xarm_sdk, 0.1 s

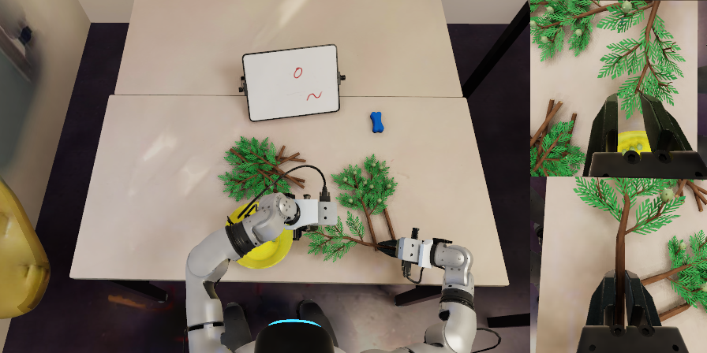R 283 -229 71, 26 79 -56, 96 -14 25, 8. L 322 -56 140, 13 -51 -85, -99 -1 -15, 21. Camera 59 41 1008, 40 3 -92, 3 -100 -1
right.set_servo_cartesian([283.0, -229.1, 71.3, 155.6, -52.4, 101.7])
right.set_gripper_position(87)
left.set_servo_cartesian([321.7, -56.0, 139.9, -170.1, -30.7, -94.4])
left.set_gripper_position(223)

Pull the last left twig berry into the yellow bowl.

right.set_servo_cartesian([283.0, -228.9, 71.2, 155.6, -52.4, 101.7])
right.set_gripper_position(0)
left.set_servo_cartesian([323.9, -82.4, 142.7, -169.9, -30.9, -93.1])
left.set_gripper_position(232)
